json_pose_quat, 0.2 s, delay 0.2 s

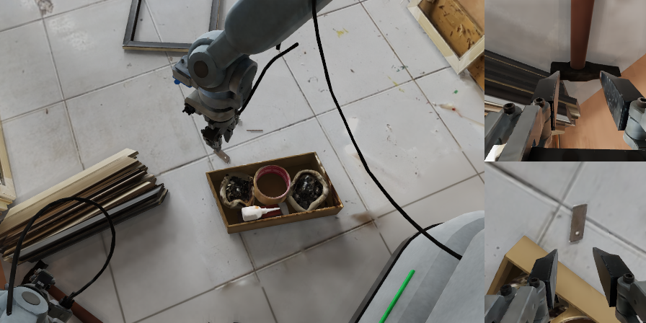R 479 -107 80, -1 4 -100, 6 -100 -4, 34. L 582 365 59, 44 3 -90, -8 100 0, 36. Camera 219 147 864, 23 -30 -93, -78 -62 0
{"right": {"position": [0.479, -0.107, 0.080], "rotation": [0.019, -0.999, -0.030, 0.003], "gripper": 0.034}, "left": {"position": [0.582, 0.365, 0.059], "rotation": [0.228, -0.040, 0.973, 0.007], "gripper": 0.036}}

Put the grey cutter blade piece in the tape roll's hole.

{"right": {"position": [0.488, -0.109, 0.067], "rotation": [0.010, -1.000, 0.015, 0.001]}}
